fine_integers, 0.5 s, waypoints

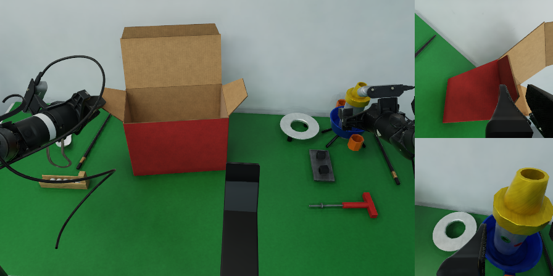R 548 -335 125, 89 15 -43, 17 -98 1, 84. L 429 281 218, 85 -44 -30, 0 -56 83, 29. Camera -196 11 752, 71 3 -70, 5 -100 0
54833,-33538,12529,-25741,-2363,-16347,8442,42939,28128,21821,19453,5692,10734,2921

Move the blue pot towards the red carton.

55901,-33112,11990,-25786,-2203,-16238,8497,41734,28177,21870,19439,5453,10600,2995
